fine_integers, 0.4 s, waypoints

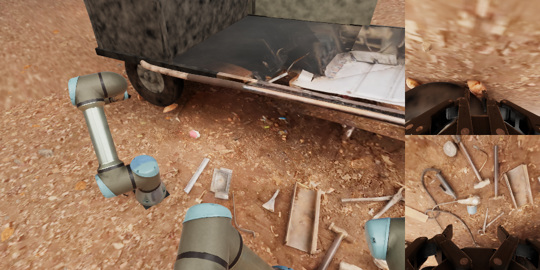R 376 -470 423, 49 -2 -87, 3 100 -1, 88. L 247 1119 77, 78 8 -63, -16 99 -7, 27. Camera -256 -338 1103, 45 57 -69, 79 -62 0
37567,-47044,42328,345,26286,-226,8758,24744,111939,7736,-2152,22360,87,2725

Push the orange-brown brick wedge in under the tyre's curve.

37568,-47044,42331,344,26285,-227,8760,22798,104118,9953,-1638,22629,727,8756
